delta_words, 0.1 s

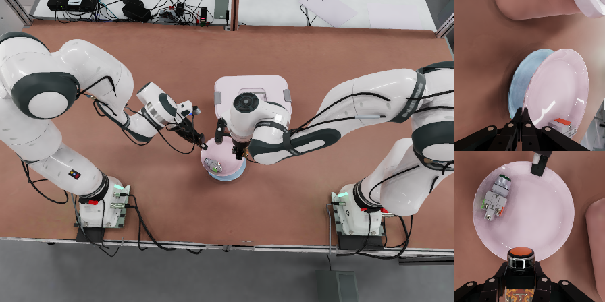R 70 966 418, 0 100 0, 16 -1 99, 38. L -79 1042 471, 59 75 -31, 67 -66 -34, 4. Camera 1118, 2 92 40, 100 -2 0

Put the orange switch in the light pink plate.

R left 3 down 2 away 1 tipaway 0 close 38 L right 11 down 12 near 3 ccw 1 close 3
